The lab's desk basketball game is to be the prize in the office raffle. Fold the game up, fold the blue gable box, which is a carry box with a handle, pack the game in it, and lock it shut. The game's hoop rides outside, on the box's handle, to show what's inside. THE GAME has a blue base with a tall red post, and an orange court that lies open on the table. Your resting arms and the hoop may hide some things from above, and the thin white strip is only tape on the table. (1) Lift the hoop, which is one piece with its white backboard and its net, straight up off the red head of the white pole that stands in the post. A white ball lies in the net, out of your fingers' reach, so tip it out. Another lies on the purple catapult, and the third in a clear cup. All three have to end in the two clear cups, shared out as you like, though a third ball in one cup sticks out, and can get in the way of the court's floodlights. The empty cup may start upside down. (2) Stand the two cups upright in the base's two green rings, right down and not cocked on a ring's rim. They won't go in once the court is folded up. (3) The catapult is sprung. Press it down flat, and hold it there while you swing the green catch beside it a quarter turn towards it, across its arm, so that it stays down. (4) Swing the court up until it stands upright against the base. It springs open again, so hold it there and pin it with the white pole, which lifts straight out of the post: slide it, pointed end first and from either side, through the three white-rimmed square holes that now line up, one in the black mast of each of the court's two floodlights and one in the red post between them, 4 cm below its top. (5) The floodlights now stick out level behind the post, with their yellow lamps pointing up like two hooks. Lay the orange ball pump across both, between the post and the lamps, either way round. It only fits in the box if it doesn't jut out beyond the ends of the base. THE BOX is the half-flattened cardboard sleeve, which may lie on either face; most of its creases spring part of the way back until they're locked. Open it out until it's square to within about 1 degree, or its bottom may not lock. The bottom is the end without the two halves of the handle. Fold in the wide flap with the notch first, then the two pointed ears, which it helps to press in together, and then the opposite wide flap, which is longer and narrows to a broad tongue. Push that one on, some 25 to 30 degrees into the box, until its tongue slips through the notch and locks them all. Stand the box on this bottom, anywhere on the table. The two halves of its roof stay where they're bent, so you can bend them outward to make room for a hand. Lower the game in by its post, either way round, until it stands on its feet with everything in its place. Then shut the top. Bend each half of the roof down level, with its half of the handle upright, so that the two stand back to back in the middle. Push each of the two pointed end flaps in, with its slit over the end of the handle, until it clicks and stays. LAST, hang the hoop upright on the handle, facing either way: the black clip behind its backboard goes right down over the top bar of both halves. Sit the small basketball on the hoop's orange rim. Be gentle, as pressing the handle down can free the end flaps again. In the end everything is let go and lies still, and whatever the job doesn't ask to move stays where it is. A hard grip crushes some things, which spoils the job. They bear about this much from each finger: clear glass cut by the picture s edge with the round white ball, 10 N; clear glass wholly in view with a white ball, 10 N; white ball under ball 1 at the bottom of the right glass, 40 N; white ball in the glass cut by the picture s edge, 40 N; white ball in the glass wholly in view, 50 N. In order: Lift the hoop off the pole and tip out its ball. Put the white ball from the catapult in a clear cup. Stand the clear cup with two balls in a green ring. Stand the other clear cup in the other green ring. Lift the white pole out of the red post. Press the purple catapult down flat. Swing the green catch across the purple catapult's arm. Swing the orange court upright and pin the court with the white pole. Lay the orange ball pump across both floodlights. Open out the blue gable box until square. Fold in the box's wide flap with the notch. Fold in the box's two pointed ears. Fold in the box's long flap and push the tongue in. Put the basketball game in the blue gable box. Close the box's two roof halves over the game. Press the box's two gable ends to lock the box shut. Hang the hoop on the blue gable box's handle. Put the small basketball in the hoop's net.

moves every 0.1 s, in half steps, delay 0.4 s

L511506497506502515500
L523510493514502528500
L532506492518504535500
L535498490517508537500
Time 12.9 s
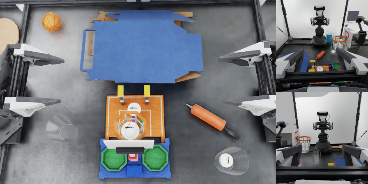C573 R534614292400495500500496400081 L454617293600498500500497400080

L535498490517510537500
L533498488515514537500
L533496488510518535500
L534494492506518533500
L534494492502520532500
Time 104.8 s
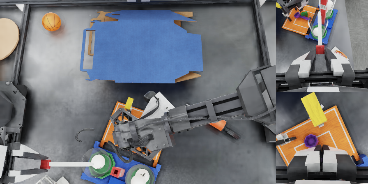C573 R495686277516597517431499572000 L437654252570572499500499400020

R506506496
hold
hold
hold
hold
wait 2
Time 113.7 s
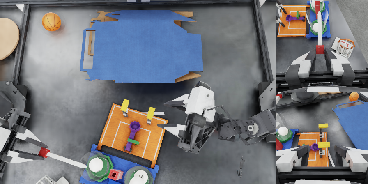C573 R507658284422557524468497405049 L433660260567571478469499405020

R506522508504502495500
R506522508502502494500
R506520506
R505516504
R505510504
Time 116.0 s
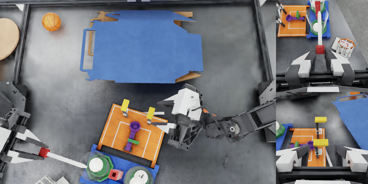C573 R503668287424560526468501405049 L433660260567571478469499405020

R489490496499498502494
R492490498
R492490498
R492490498
R494492498
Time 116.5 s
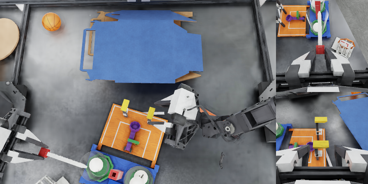C573 R501669288424560526468501405046 L433660260567571478469499405020

R496494499499500502492
R498496499499500502492
R501498498500500500492
R498496499
hold
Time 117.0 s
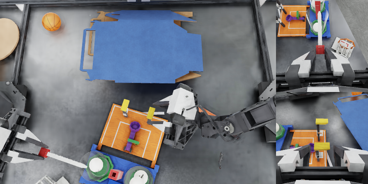C573 R500669288424559525469500405041 L433660260567571478469499405020

hold
hold
hold
R502500501500500500492
R500498500499500502492
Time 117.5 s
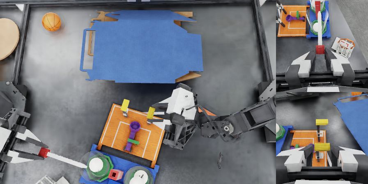C573 R500668288424560525469500405033 L433660260567571478469499405020

R500500500500500500490
R503500499500498500492
R503500499500498500492
hold
hold
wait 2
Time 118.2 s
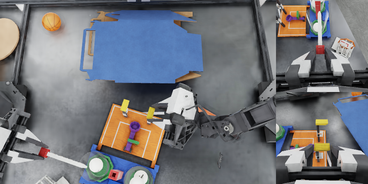C573 R500668288423559525469500405032 L433660260567571478469499405020

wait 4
R496488486512500496490
R492474474523502493490
R488464465532502492490
R486464460533502490490
R485468457533502490490
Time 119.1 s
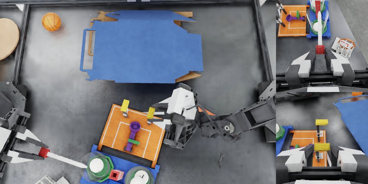C573 R500668288424559525469501405032 L433660260567571478469499405020

R483470456533502490490
R483474455533502488490
R482476452533502488490
R483478450533502490490
R483480450533502490490
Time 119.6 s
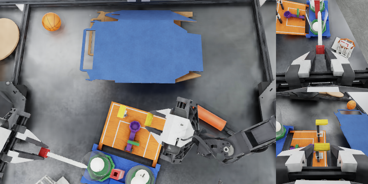C573 R498660280428556541471529409032 L433660260567571478469499405020

R481486448533502490490
R481488448533502490490
R482492446533502488490
R481492448535502490490
R482496446535500490490
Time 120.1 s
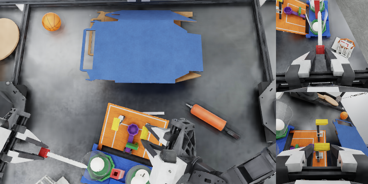C573 R495655272432550554474552419032 L433660260567571478469499405020

R481500443533500490490
R482502446533502490490
R482506446533502490490
R482508446535500490490
R482512446535500490490
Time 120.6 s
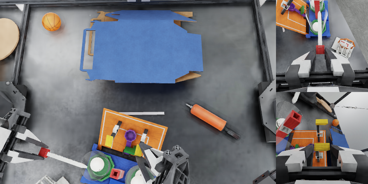C573 R492652260437538567480576438032 L433660260567571478469499405020

R483516448533500490490
R483518450530500491490
R487518458528502492490
R487520462526502492490
R488520467521502492490 L502500501
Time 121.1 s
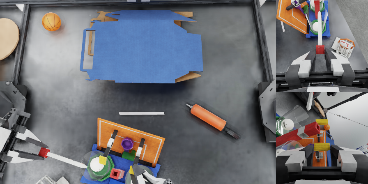C573 R488652249439524576487591461032 L433660260567571478469499405020

R489518469519500494490 L503502499
R490520472519500494490 L507502498
R492518474516500495490 L511504497
R493518477515500494490 L518506497
R492518479514500496490 L520508496501498498490
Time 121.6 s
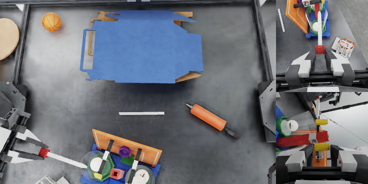C573 R486655241440513579493597479032 L433660260567571478469499405020

R494512487507502498490 L516502495
R495512490507502498490 L508498494
R496512488507500498490 L505496497
R496514488507500498490 L504492495
R496514488507500498490 L503492497
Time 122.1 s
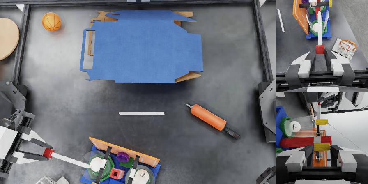C573 R484658236441504580497600493032 L436662259567571479470500405020

R496512488507500498490 L503492497
R496512488507500498490 L503496499
R496512492 L503494497
R497508495 L503496499
R499508497
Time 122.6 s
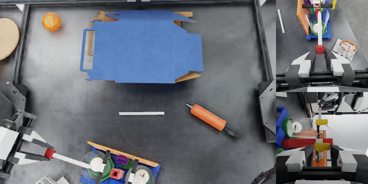C573 R484659233440499580499600500032 L436662259567571479470500405020

R498508499
R498510499
R499508497
R498508499
R498508499
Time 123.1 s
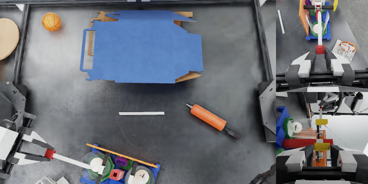C573 R483659233441498581500600502032 L437661259568570478470500405020

R498508499
R498508499
R501508498
R499508497
R498508499
R498508499 L503500499
R498510499 L506502500
R498508499 L510504501
R499508497 L513504500
R498508499 L513502500502502501490
R500508500 L513502498
R498508499 L516500497
R499508497 L516500495
R498508499 L517500493
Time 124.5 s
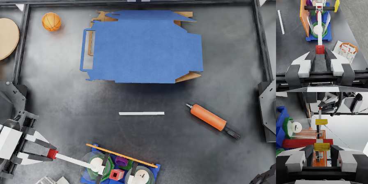C573 R483659233441498581499600502032 L438662259568570478470499404020

R498508499 L517500493
R498506499 L513498494
R498508499 L512500496
R498508499 L515498494
R498506499 L511500497
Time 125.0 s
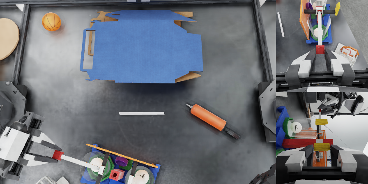C573 R483659233441498581499600502032 L442662258567571478470500405020

R498506499 L513498498
R498506499 L512498496
R498506499 L510498495
R498506499 L505500497
R498506499 L503498499
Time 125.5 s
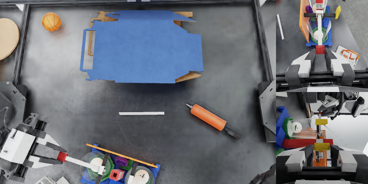C573 R483659233441498581499600503032 L445662257567571479470500405020

R498508499
R498506499
R498508499
R498506499
R498506499
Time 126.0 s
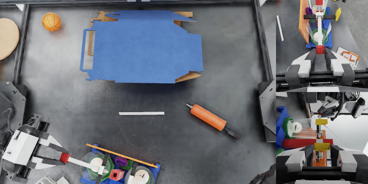C573 R483659233441497581499600503032 L446662257567571479470500405020

R499506497
R498506499
R500506500
R498506499
R498506499
R500506500
R498506499 L507500498
R498508499 L512500496
R500506500 L517500493503500499490
R498506499 L519500494
R498506499 L520502492
R498506499 L521502492
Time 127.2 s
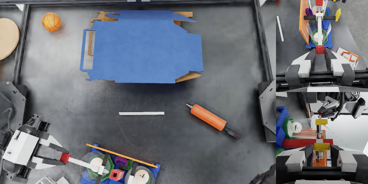C573 R483659233441497581499600503032 L447662256568570478470500405020

R497506501 L523502493
R498508499 L524502491
R498508499 L526502492
R498506499 L524502491
R500506500 L526500492
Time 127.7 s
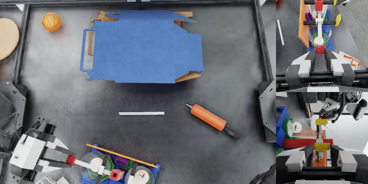C573 R483659233441497581499600503032 L452662255568570479470501405020

R500506500 L526502492
R498506499 L526504492
R498508499 L526502492
R497506501 L524500491
R500506500 L521500492
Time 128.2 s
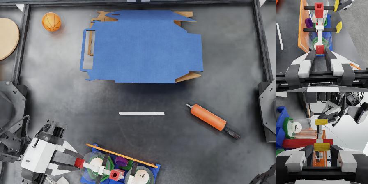C573 R483659233441497581499600503032 L457662253568570479470501405020

R500506500 L517500493
R498508499 L515502494
R498506499 L515502494
R500506500 L515502494
R500506500 L512500496
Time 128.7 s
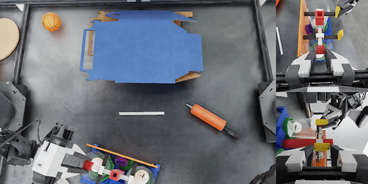C573 R483659233441497581499600503032 L462662252568571479470501405020

R497506501 L508500496
R500506500 L503500497
R498506499
R498508499
R500506500
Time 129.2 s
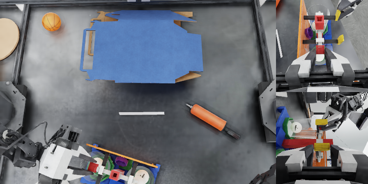C573 R483659233441497581499600503032 L465662251568571479470501405020

R500506500
R498506499
R498508499
R500506500
R500506500
R498506499
R498508499
R498508499
R498508499
R500506500
R500506500
R498506499 L500500500500500500514
R498506499
R498508499498500499514 L499500502500500500514
R498508499
R500506500
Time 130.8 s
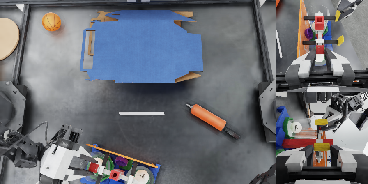C573 R483659233441497581499600503032 L465662251568571479470501405022

R500496500497500501491
R500496500498500499489
R499496502498500499492
hold
hold
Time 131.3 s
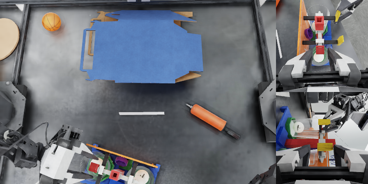C573 R483661232441498581499600502043 L465662251568571479470501405036

hold
hold
R500502500499500497511
R499502502498500499511
R502502501500500500506
R501494503
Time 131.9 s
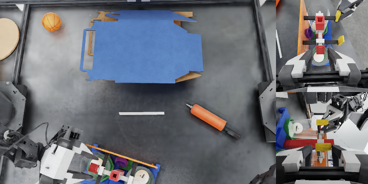C573 R483660232441497580499600502037 L465662251568571479470501405036

R502494501
R501492503
R501494503
R502494501
R500496500
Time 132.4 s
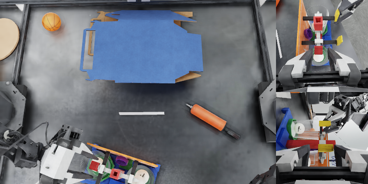C573 R483661232440499580500600501048 L465662251568571479470501405036

R500496500
hold
hold
hold
hold
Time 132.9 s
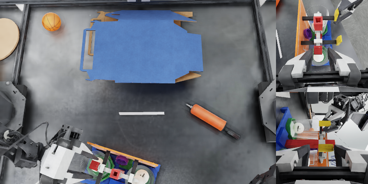C573 R483661232441498580500600502048 L465662251568571479470501405036

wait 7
R518498478 L486474504
R536498455 L475446506
R561496461 L473432512
R581496470 L479430508
R564494485 L491450503
R560476503 L500454506
R566474516 L508450509
R563474519 L511450512
R571476515499496496500 L514450515
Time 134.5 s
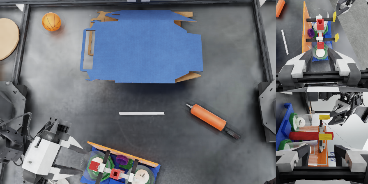C573 R494660227441498580499600502048 L460651254567571479469502405036

R579478515502494492500 L519446519
R557484512502496494500 L515460513
R545488517506490489500 L518468514501496503500
R540492526509484484500 L524472516504498506500
R535496535512476477500 L533478521506496508500
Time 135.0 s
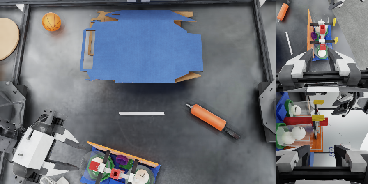C573 R507655231440499580500600502048 L461642256567571479468502405036

R530500531513472473500 L536490525507496511500
R526504536514468469500 L541500524508496513500
R520506540514466469500 L543506523510496514500
R521508545511464468500 L546512526510496516500
R522510547509466467500 L546516526510498516500
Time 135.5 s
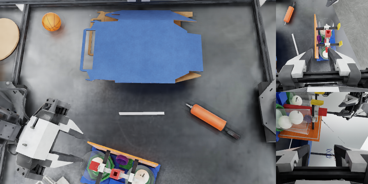C573 R514653237431503573512599508048 L465637261565574483470504405036

R524512550507466466500 L550514527508498515505
R524514554505466466500 L550514527508500515505
R524516563500466466500 L549514529505500516500
R526516569498466468500 L549516529505500516500
R528520575495466469500 L549514529503500516500
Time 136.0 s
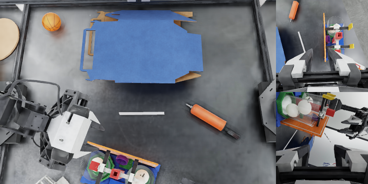C573 R517653244418515555529594517048 L473639266557581489470508405037

R533522580493466470500 L548514528504502514500
R534524583490468473500 L544512525502502513500
R534526583489472477500 L541510522501502511500
R533528574491478482500 L534506518499502508500
R533530574492482485500 L532508517499502508505
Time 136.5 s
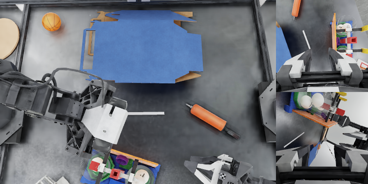C573 R522652257412536531543587522048 L482643273547588493468510406041

R534530574494484487500 L530508516500504506505
R535532579492488487500 L534506518500504506500
R527532557496492488500 L526502511
R524534550497496489500 L531504514498502506500
R526538549499496489500 L538506519498506508500
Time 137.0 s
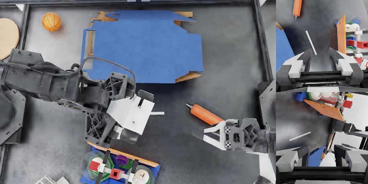C573 R528652274412546510547586520048 L489646278539592494464509407044

R529536560497500489500 L546512528497506510500
R529536564497500489500 L547510530498506508500
R528536562496502488500 L548508528498508508500
R529536560496504488500 L548508526496510507500
R529536558496506488500 L548508526496510505505
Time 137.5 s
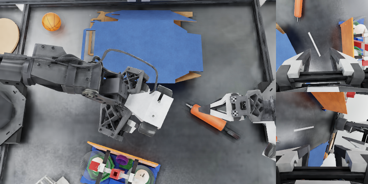C573 R533652289412547504547586519048 L496648283533594492459507409045

R529538558494506487500 L548508526494510504505
R527536557490506486500 L549510524495510503505
R526536557485506487500 L549512523494510500500
R526534555483504488500 L551518519494508500500
R522528556482504490500 L553522517496506501500
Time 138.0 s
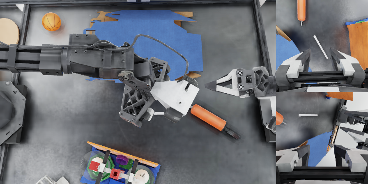C573 R538652302412547507548586518048 L505652289527596489452503412048

R519528563480504491500 L551524511
R520534568475504492500 L549528505496504499500
R517534558475502494500 L542520501
R512542554478502497500 L546528500
R506552552477500499500 L553536498
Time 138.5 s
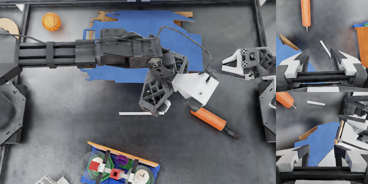C573 R544655316415552509552584513048 L515658294523596485447499415051

R503544537481502500500 L540524500
R498548527483504501500 L539522498
R491554516487502502500 L539518496
R491556516487502500500 L539524496
R494542511487504500500 L529506495
